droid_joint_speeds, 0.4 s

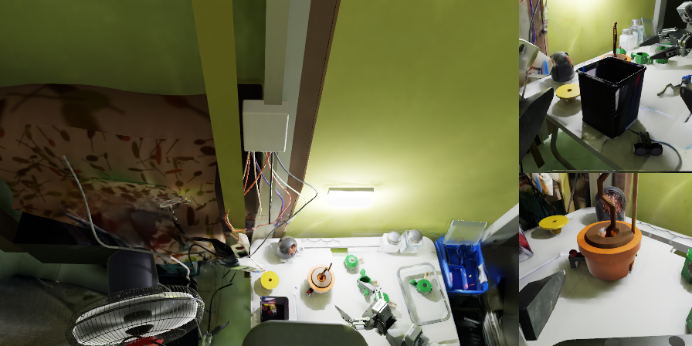R joints -100 26 12 106 35 26 -12, 325 -195 62, 67 68 -32, 72 -70 3, 101. L joints 126 -65 -35 -116 -15 -34 37, 188 96 128, 67 -74 -9, -74 -67 0, 101. Camera 15 54 1300, 49 1 -87, 2 -100 0

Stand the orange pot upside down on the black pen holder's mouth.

[0.09, 0.25, -0.04, -0.13, -0.07, 0.16, -0.12, 0.00, 0.00, 0.00, 0.00, 0.00, 0.00, 0.00, 0.00, 0.00]
